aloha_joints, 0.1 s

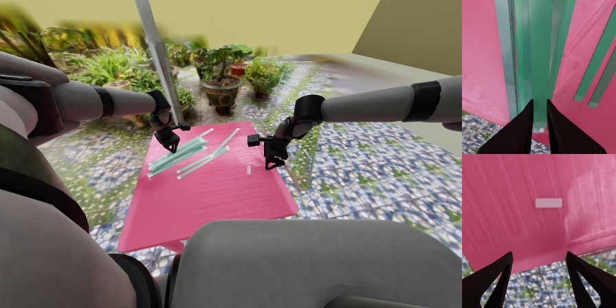R joints -84 50 -87 -116 40 50 -37, 406 -90 101, 2 18 -98, 99 -11 0, 67. L joints -78 47 -85 -74 44 54 -42, 503 332 67, 1 1 -100, -69 -73 -2, 17. Torso joints 280. Base. Camera 67 62 500, 69 -1 -73, 0 -100 1
[-1.365, 0.822, -1.477, -1.289, 0.762, 0.939, -0.739, 0.18, -1.464, 0.868, -1.515, -2.033, 0.700, 0.873, -0.645, 0.75, 0.280, 0.000, 0.000, 0.000]

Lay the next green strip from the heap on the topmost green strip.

[-1.351, 0.753, -1.434, -1.263, 0.809, 1.015, -0.696, 0.00, -1.464, 0.868, -1.515, -2.033, 0.700, 0.873, -0.645, 0.76, 0.280, 0.000, 0.000, 0.000]
